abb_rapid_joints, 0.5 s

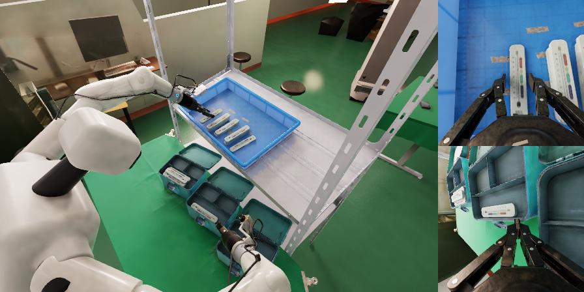R joints 106 -33 -82 49 -44 -79 68, 425 -209 142, 18 68 -71, 11 -73 -67, 0. L joints -137 67 90 -45 99 60 -109, 752 256 304, 70 -6 -71, -8 -100 0, 43. Camera 178 -517 1047, 44 54 -72, 77 -64 0
T_ROB_R: MoveAbsJ [105.7,-32.5,-82.3,48.6,-44.1,-78.8,67.7], vmax, fine, tool0;
T_ROB_R: g_MoveTo 0.0;
T_ROB_L: MoveAbsJ [-136.7,66.7,90.0,-45.0,98.9,60.4,-108.6], vmax, fine, tool0;
T_ROB_L: g_MoveTo 43.5;

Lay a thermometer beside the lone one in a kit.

T_ROB_L: MoveAbsJ [-137.5,67.3,89.8,-44.3,98.6,61.4,-108.3], vmax, fine, tool0;
T_ROB_L: g_MoveTo 20.0;
